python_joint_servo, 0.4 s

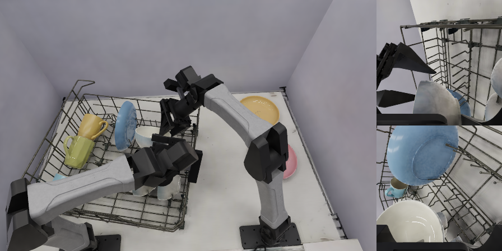R joints 32 119 116 -63 -40 19, 309 30 200, -6 71 -70, 36 -64 -69, 48. L joints -67 88 77 -50 -44 49, 258 68 224, 77 -4 -63, -61 23 -76, 62. Camera -105 -21 844, 57 -3 -82, -6 -100 0
right.servo_j([0.559, 2.075, 2.030, -1.092, -0.697, 0.330])
right.gripper.move(0.048)
left.servo_j([-1.163, 1.536, 1.345, -0.879, -0.768, 0.864])
left.gripper.move(0.062)

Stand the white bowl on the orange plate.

right.servo_j([0.571, 2.081, 2.013, -1.039, -0.666, 0.364])
left.servo_j([-1.163, 1.536, 1.345, -0.879, -0.763, 0.864])
left.gripper.move(0.022)
